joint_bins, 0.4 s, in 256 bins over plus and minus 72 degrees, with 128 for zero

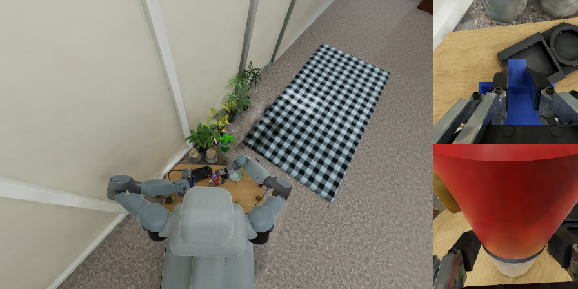R joints -20 55 -47 69 20 18 -68, 321 -16 173, -41 70 -59, 87 50 -1, 70. L joints 9 -35 79 -116 -99 -2 -56, 372 177 171, 50 -4 -86, -9 -100 -1, 20. Camera -4 -20 1557, 42 -1 -91, 2 -100 2

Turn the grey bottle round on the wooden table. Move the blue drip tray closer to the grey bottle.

128 128 128 129 128 128 128 74 142 116 124 129 132 114 111 0
